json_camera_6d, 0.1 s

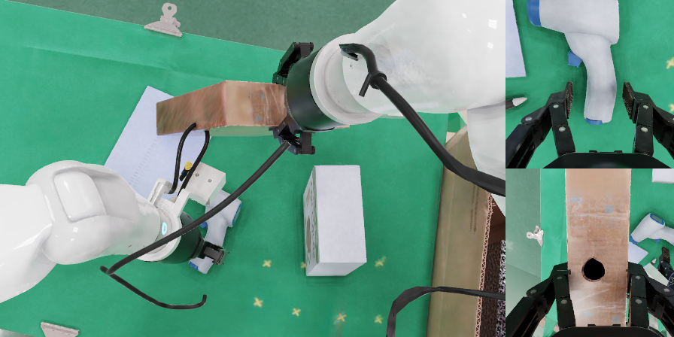R 32 -77 661, -21 -1 98, 2 100 2, 47. L -78 126 860, 19 21 96, 88 40 -26, 55. Camera 895, 0 -30 -95
{"right": {"position": [0.032, -0.077, 0.661], "rotation": [0.976, -0.021, 0.215, 0.018, 1.000, 0.018], "gripper": 0.047}, "left": {"position": [-0.078, 0.126, 0.860], "rotation": [0.437, -0.892, 0.114, 0.880, 0.398, -0.259], "gripper": 0.055}}

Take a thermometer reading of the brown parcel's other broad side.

{"right": {"position": [0.031, -0.077, 0.661], "rotation": [0.976, -0.021, 0.215, 0.017, 1.000, 0.018], "gripper": 0.001}, "left": {"position": [-0.071, 0.131, 0.877], "rotation": [0.417, -0.901, 0.118, 0.889, 0.377, -0.261], "gripper": 0.056}}
